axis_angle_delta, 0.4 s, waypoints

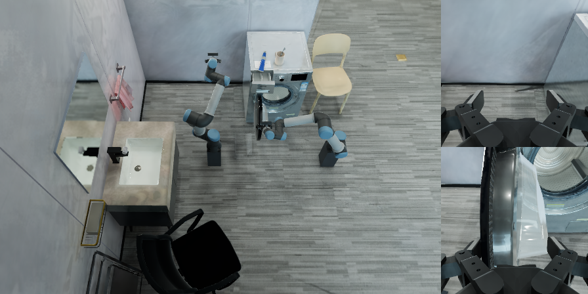R 86 134 561, 81 11 -58, 10 -99 -5, 85. L 499 603 983, 76 0 -64, 1 -100 0, 85. Camera -1782 527 3286, 51 0 -86, 1 -100 0

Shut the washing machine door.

right position: 0.3 -3.0 0.4; rotation: -0.96 0.00 0.29 2.4
left position: 0.0 0.0 0.0; rotation: -0.34 -0.72 -0.61 0.1; gripper: 8.5
